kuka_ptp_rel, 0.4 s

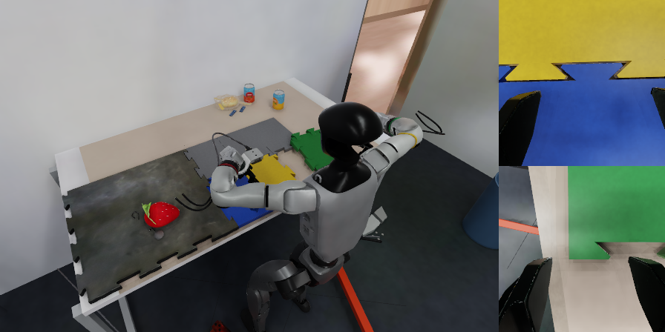R joints -30 -99 50 24 33 -29 71, 212 -323 57, 9 34 -94, 100 -5 8, 59. L joints -71 69 -62 -7 -35 33 -61, 282 112 69, 2 -49 -87, -100 -4 -1, 83. Camera -354 467 828, 63 -35 -69, -48 -88 0

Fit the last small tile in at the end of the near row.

R: PTP_REL {A1 -0.04, A2 0.09, A3 0.02, A4 0.41, A5 0.04, A6 -0.29, A7 0.23}
R: GRIP(59.6)
L: PTP_REL {A1 -0.03, A2 -0.02, A3 0.05, A4 -0.04, A5 -0.02, A6 0.09, A7 0.02}
L: GRIP(83.2)
